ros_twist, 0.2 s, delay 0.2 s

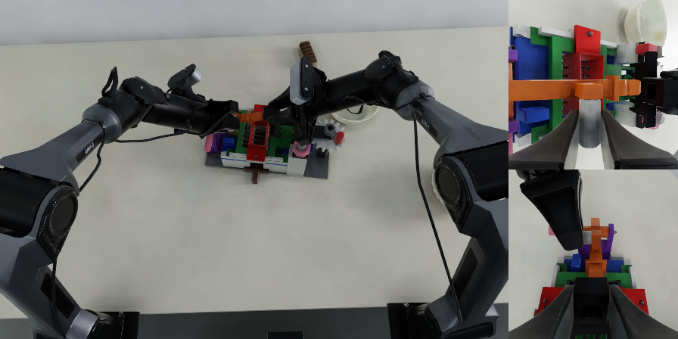R 391 -35 168, 11 82 -57, 99 -13 0, 26. L 381 55 143, 20 -66 -73, -11 -75 65, 15. Camera -17 -1 830, 40 1 -92, -2 -100 -2

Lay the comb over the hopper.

right_twist: {linear: {x: 0.000, y: 0.000, z: -0.005}, angular: {x: 0.02, y: 0.00, z: 0.01}}
right_gripper: {position: 0.000}
left_twist: {linear: {x: 0.000, y: 0.000, z: 0.000}, angular: {x: 0.00, y: 0.00, z: 0.00}}
left_gripper: {position: 0.000}
